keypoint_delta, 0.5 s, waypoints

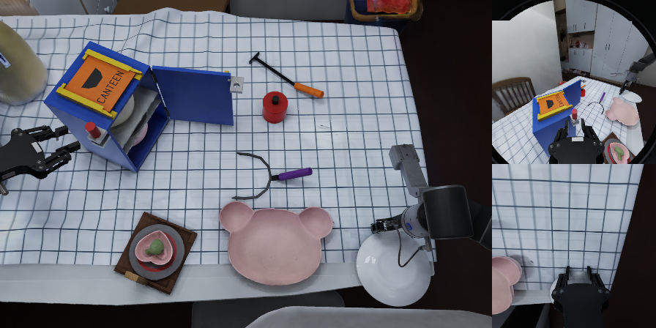R 304 842 190, 1 99 11, 100 -1 3, 43. L -300 604 284, 72 37 59, 63 0 -78, 32. Camera 856, 0 93 37, 100 0 0

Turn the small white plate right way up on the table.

R500470500496500500504500500 L501499500502501495496501502
